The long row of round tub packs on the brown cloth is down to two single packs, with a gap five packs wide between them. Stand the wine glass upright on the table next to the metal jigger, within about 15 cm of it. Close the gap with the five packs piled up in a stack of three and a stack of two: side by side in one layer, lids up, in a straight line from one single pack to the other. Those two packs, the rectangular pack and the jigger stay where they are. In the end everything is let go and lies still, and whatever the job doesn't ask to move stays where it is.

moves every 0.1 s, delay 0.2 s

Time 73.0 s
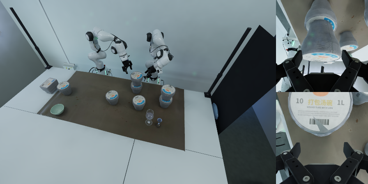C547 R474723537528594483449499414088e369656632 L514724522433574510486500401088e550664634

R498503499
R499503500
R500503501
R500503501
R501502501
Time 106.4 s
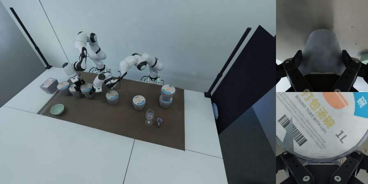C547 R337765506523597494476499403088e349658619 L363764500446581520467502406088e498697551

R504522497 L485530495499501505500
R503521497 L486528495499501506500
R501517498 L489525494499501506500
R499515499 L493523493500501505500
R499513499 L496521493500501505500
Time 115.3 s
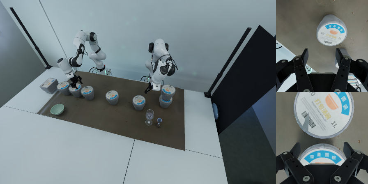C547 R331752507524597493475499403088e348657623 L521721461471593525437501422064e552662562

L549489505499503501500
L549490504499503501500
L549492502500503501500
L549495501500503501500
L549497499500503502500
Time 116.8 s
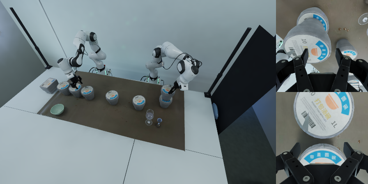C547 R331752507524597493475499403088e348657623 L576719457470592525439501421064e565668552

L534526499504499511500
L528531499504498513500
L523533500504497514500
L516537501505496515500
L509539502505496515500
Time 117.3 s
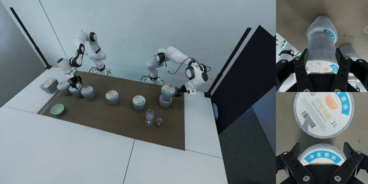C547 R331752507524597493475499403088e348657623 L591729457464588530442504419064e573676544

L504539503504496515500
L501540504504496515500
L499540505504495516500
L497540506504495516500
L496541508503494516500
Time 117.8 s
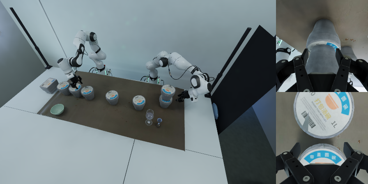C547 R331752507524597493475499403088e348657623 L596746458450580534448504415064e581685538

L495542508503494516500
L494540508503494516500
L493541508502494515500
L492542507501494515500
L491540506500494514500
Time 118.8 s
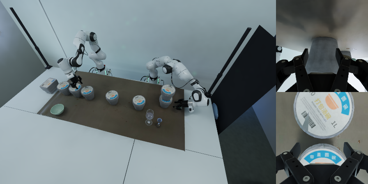C547 R331752507524597493475499403088e348657623 L596779463429559538457506410064e590701532

L492510501496496506500
L493505500496497506500
L493504500496497505500
L492504500496497505500
L492506500495497505500
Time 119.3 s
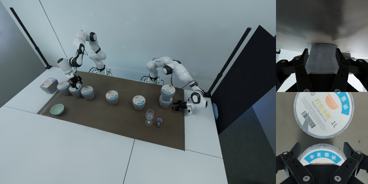C547 R331752507524597493475499403088e348657623 L594785464427556538458506409064e591703531

L491507500495497505500
L491506500495497505500
L492503500496497505500
L493500500496497504500
L494499499496497504500
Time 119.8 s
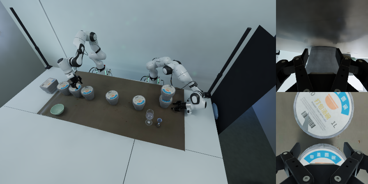C547 R331752507524597493475499403088e348657623 L593788464426556537458505409064e591703531

L495498499495497504500
L495498499495497504500
L496498501497497503500
L498497504498498502500
L498496505
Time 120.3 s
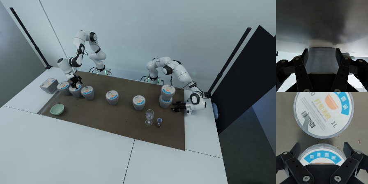C547 R331752507524597493475499403088e348657623 L592788463424555535459502409064e591703531

L498495504
L498496502
L499498501
hold
L500503499
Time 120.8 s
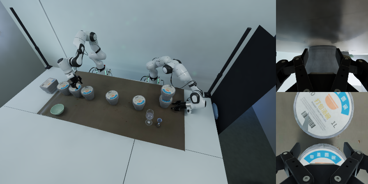C547 R331752507524597493475499403088e348657623 L592787464423554533461499408064e591701533

L500503499
L500503499
L500502498
L500502499
L501502499
L501502499
L502502499
L501502499
R505499500 L500502498501502500500
R510497500 L498502497501505501500
R516494501500499501500 L494502498501507501500
R521492501 L491501499501508501500
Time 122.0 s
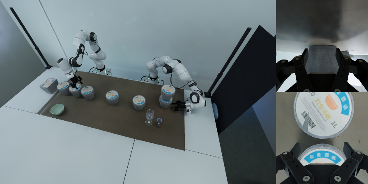C547 R332752507524597493476499403088e348657623 L591787464423554533460500408064e590700532

R522490502501500501500 L489500503501507501500
R521489504501500502500 L488499507501506501500
R518489506 L489498510502505501500
R516489508 L490498513502504500500
R513489510 L490497515502503500500
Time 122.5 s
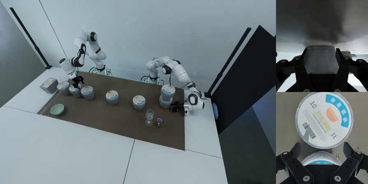C547 R338751505524597494478499402088e349657623 L587788463424554536456499410064e588701531

R511489511 L490496516
R510489512 L490494516
R510489513501501503500 L489493515
R510489513501500503500 L489493515
R511489513501500503500 L488493515
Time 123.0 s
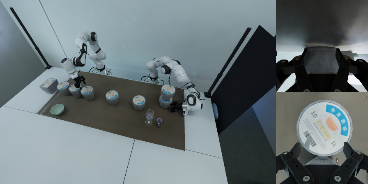C547 R343750504524597494479499402088e350657623 L583789465424552539455500411064e587700531

R511490514502501503500 L487493516
R511490514502501503500 L485493516
R511490514502501503500 L484493517500503499500
R512489514501501503500 L483493517500503499500
R513489514501501504500 L481493518500503499500
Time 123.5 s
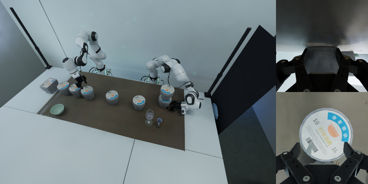C547 R348748504525597494480499402088e351656624 L580789467424552538455500411064e585697532

R514489515501501504500 L480493519500503499500
R515489515501501504500 L479493520500503499500
R516489515501500503500 L478492521500503499500
R518489516501500503500 L476492522500503499500
R519488516502500504500 L474492524500503499500
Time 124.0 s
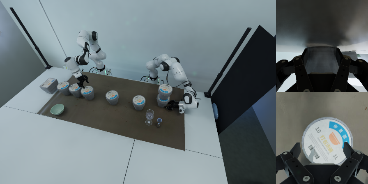C547 R353746504524597494480499402088e352656625 L575789470424553539454500411064e582692533

R521488516501501504500 L472492525500503500500
R523487516501501504500 L471492526500503500500
R524487516501501503500 L469492527500503500500
R524487516501501503500 L467492527500503499500
R525487516501501503500 L465492527500503499500
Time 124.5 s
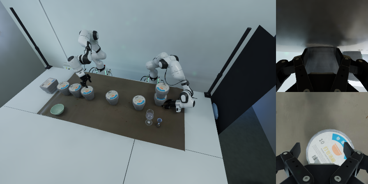C547 R362744505524597495482499402088e353656627 L568790475425552540453500412064e579687536

R526487516501500504500 L464492528499503499500
R528487516501500504500 L463492528
R528486515501500504500 L463491529499502500500
R528486515501501503500 L462491529
R527486514500501503500 L461491528499502501500
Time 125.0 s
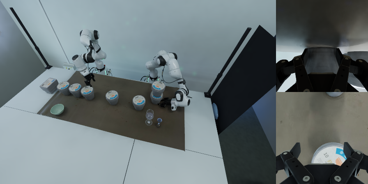C547 R374741506524597495483499401088e355655628 L557790481427553543450501413064e574681540

R527486514500501503500 L460491527
R527486514500501503500 L460491527
R528487514500501503500 L460491526499502500500
R527487513500501503500 L461491526
R526487513500501503500 L462491526
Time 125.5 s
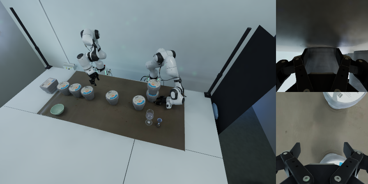C547 R386738508525597496484500401088e356655629 L546790488428553544448501415064e569675544

R525488512500501503500 L463491525499501500500
R524488512500501503500 L464491525
R524489512501501503500 L465492524499501500500
R522490511501502503500 L466492524
R522490510501502503500 L467492523500501500500
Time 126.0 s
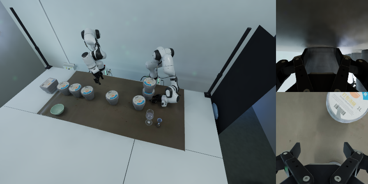C547 R398736509525597496486499401088e358655629 L535790495428553546446500416064e565671548

R520491509500501503500 L469492522
R519492508500501503500 L470492521
R518494507500501503500 L471492520500501499500
R518494507500502503500 L472492520
R517495506500502503500 L473492519
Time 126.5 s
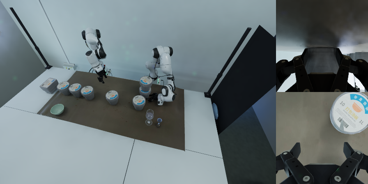C547 R408733511526596496486499401088e359655630 L526790501429552547445500416064e562668551

R516495505500502503500 L473492518500501499500
R515496503500501503500 L475492518
R514496502500501503500 L476492517
R513497501500501503500 L477492516
R513498501501502503500 L478492516
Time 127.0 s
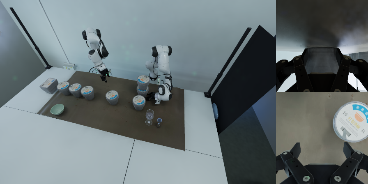C547 R415731513527596496486499401088e360655630 L518790505430552548443500418064e559667554

R510499501501502503500 L481492514
R507499501501502503500 L484492512
R502500501500502503500 L494492506
R499500501500502504500 L502492500
R498500501500501504500 L510489495
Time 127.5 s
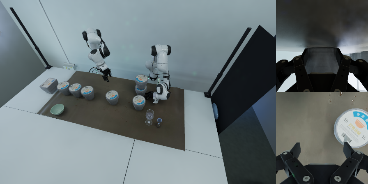C547 R420730513527596496486500401088e361655629 L514790508430552548443499418064e558665555

R498500501500501504500 L516487490
R498500501500501503500 L519485488
R499500501500501503500 L515485492
L513484495501503499500
R498500500 L511484498502504499500
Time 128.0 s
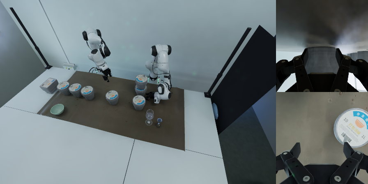C547 R420730513526597496486499401088e361655629 L517789505428553545446498416064e558665556

R498500500 L510484499502504499500
R498500499 L510484500502503499500
R498500499 L510485500502503498500
L510485501503503498500
L509485501503503498500
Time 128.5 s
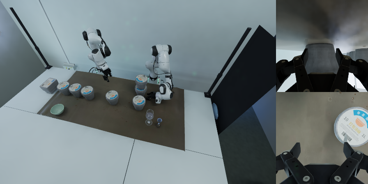C547 R420730513524597496485499401088e361655629 L520786502428553545446497416064e559665556

L508485502503503498500
L507487503503503498500
L506489504503503498500
L505490505502503498500
L505491505502503498500
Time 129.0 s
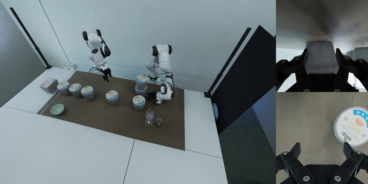C547 R420730513524597496485499401088e361655629 L522784501428553545445497416064e560665556

L505491505502503498500
L505491505502503498500
L503492504502502498500
L501493502
L499496502
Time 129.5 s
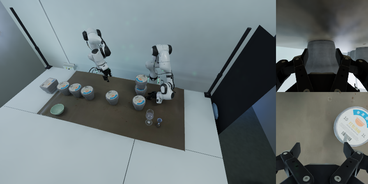C547 R420730513524597496485499401088e361655629 L523783502429553547444499417064e560665556

L499499501
hold
L500502501
L500502501
L500502501
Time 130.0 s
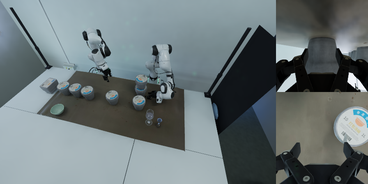C547 R420730513524597496485499401088e361656629 L523781502430553548443500418064e560664558

L499502501
L499502501
L499502501
L499502501
L500502501
R507499501 L500496500499499499500
R514498502500501500500 L501489498498499497500
R527496503500502499500 L501477497496498495500
R537494504501503499500 L502466495494497492500
R546493504501504499500 L503457496493497490500
R550493504500505499500 L503452499492496488500
R551494504500505499500 L503452503492496488500
R551494503500505499500 L502453505492496488500
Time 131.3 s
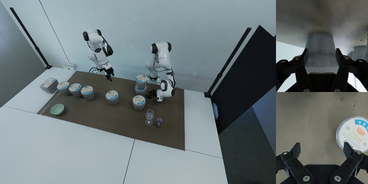C547 R430728515525597496485499401088e363656627 L524774499432559544445501416064e558661564

R550495502499505498500 L502455507492496488500
R551495501499506498500 L501456507492495488500
R551496500499506497500 L501456507492495488524
R552496501498506497500 L501457508492495488524
R553496501498506496500 L501457509492495488522
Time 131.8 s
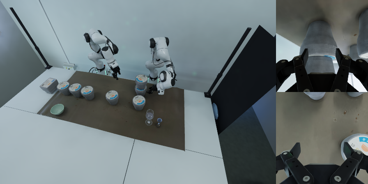C547 R447725517527596495482500402088e366657624 L525757499440571536450501413065e554656581

R553496501498507496500 L502457510492494487509
R553496502498507495500 L502456511492494487500
R553497502498507495500 L501456512493494488500
R539498500498505496500 L500468511495496492500
R536498500499505497500 L500472511495496492500
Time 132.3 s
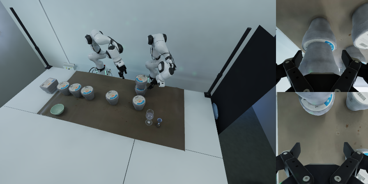C547 R465724519530595492476500403088e370660619 L527741500450583525457501410088e551654598

R533498499499505497500 L501476510496496493500
R533497500498505497500 L500477509497496493500
R529498500498504497500 L499480508497497495500
R526499501498504497500 L499481508497498495500
R523499501499503498500 L499482507497498496500
